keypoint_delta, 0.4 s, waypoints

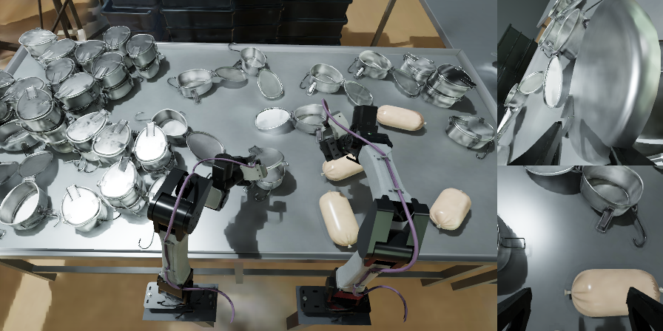R 286 746 563, -13 79 60, 90 -16 40, 72. L 33 847 556, 63 32 71, 32 72 -61, 29. Camera 969, 1 84 54, 100 -2 0

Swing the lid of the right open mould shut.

R487564616491482512432449539 L488500455474532502516503490
